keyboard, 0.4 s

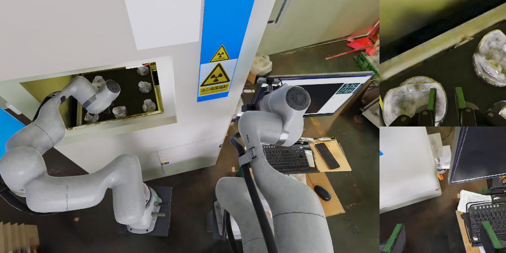R 309 739 489, 1 89 46, 100 0 -2, 86. L -549 999 651, -62 77 11, 21 2 98, 22. Camera 1365, 2 88 48, 100 -2 0

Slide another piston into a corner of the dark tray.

L> r32 w9 x1
